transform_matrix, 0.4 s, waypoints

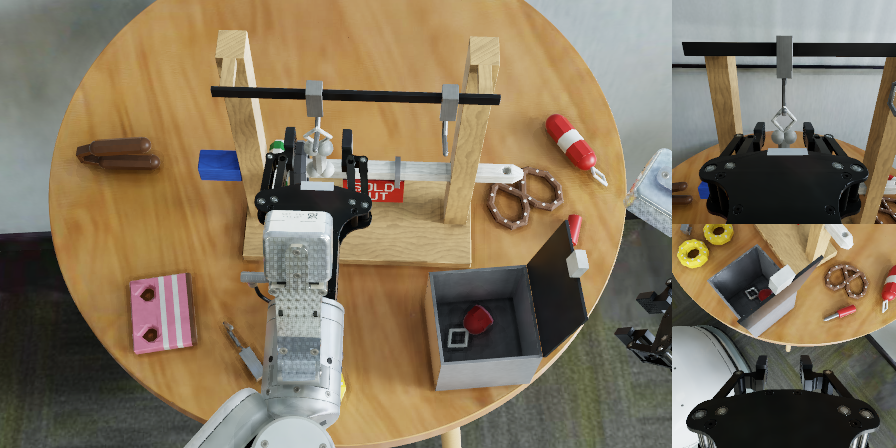R 434 -222 143, 29 41 -87, 82 -57 0, 28. L 556 41 200, 100 -4 0, -4 -100 1, 38. Camera 150 3 877, 45 3 -89, 2 -100 -2
right matrix: 0.496 0.819 0.290 0.434 0.710 -0.574 0.407 -0.222 0.500 0.004 -0.866 0.143; gripper: 0.028
left matrix: 0.005 -0.036 0.999 0.556 0.005 -0.999 -0.036 0.041 1.000 0.005 -0.004 0.200; gripper: 0.038

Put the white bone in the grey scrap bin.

right matrix: 0.500 0.818 0.286 0.433 0.709 -0.576 0.406 -0.222 0.497 0.000 -0.868 0.142; gripper: 0.027
left matrix: 0.004 -0.037 0.999 0.556 0.004 -0.999 -0.037 0.041 1.000 0.004 -0.004 0.200; gripper: 0.012
